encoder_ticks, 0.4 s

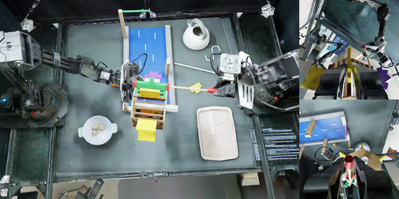R joints 31 -28 13 -23 77 42, -91 -175 337, 9 57 -82, -98 18 2, 13. L joints 12 9 48 36 -74 -143, -39 13 229, -39 -90 17, 58 -10 81, 6. Camera -316 27 970, 32 -1 -95, -6 -100 -1
2404,1733,2194,1789,2926,2530,13,2185,2153,2591,2460,1205,422,6

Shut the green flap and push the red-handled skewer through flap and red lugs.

2381,1748,2191,1801,2913,2518,10,2185,2153,2591,2460,1203,422,0
